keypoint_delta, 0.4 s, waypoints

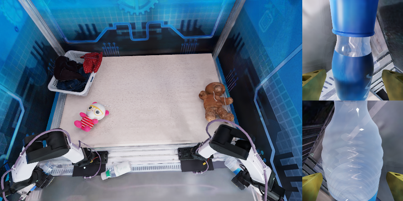R 482 942 47, 20 96 20, -68 28 -68, 93. L -599 947 44, -26 95 17, -82 -31 48, 80. Camera 978, -1 89 46, 100 1 0

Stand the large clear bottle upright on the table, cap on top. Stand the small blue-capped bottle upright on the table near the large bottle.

R499509504490502495506496510 L502511504509502495490496505
